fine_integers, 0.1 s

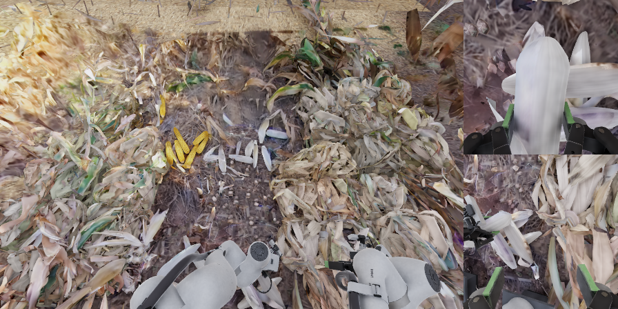R 351 -414 586, 24 37 -90, 10 -93 -36, 91. L 372 -125 353, 5 -7 -100, -81 -59 0, 61. Camera 146 -10 1547, 61 4 -79, 6 -100 0
35123,-41413,58580,-27368,-759,-3610,9051,37194,-12456,35313,27611,-14066,1234,6066

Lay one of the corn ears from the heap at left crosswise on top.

35116,-41399,58598,-27365,-760,-3606,9049,37196,-12405,35084,27602,-14073,1253,2088
